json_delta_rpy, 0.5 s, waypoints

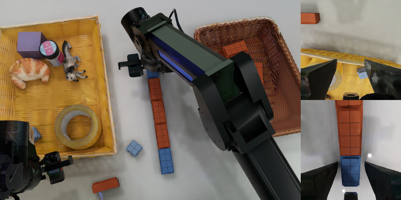R 493 -98 12, 6 -1 -100, 12 99 -1, 47. L 282 201 125, 6 1 -100, -3 100 0, 46. Camera 210 -22 802, 25 -6 -97, -24 -97 0

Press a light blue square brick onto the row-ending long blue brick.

{"right": {"position": {"x": -21.6, "y": 10.6, "z": 38.3}, "rotation": {"roll": -0.1, "pitch": -1.1, "yaw": 5.4}}, "left": {"position": {"x": 0.0, "y": -0.1, "z": -0.1}, "grip": 0.55}}
